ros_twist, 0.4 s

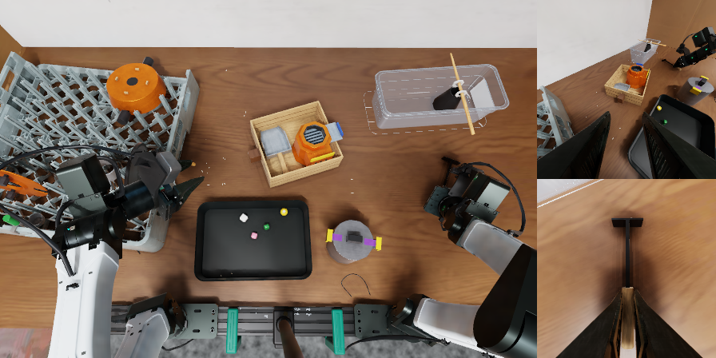R 293 -398 14, 54 -23 -81, -41 -91 -1, 14. L 279 187 208, 57 -73 -38, -79 -62 1, 39. Camera 64 35 789, 33 1 -94, 1 -100 0

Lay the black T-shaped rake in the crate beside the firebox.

right_twist: {linear: {x: 0.021, y: 0.078, z: 0.201}, angular: {x: -0.01, y: 0.01, z: 0.01}}
right_gripper: {position: 0.000}
left_twist: {linear: {x: 0.000, y: 0.000, z: 0.000}, angular: {x: 0.00, y: 0.00, z: 0.00}}
left_gripper: {position: 0.040}
